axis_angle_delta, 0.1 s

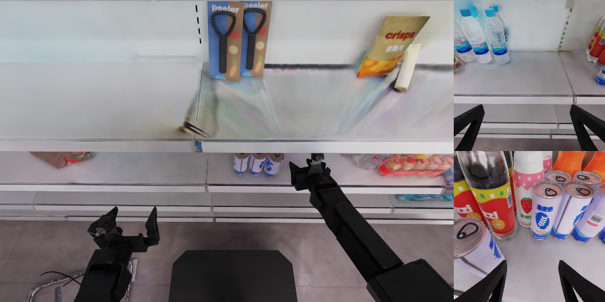R 527 -220 106, 87 15 -47, 18 -98 2, 59. L 347 265 187, 94 1 -35, 1 -100 -1, 99. Base. Camera 218 23 717, 51 0 -86, 0 -100 0

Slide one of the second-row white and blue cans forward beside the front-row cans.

right position: 0.3 0.0 -0.1; rotation: 0.26 0.08 -0.96 3.1; gripper: 5.9
left position: 0.0 0.0 0.0; rotation: 0.63 0.77 -0.14 0.1
base: 0.0 0.0 0.0
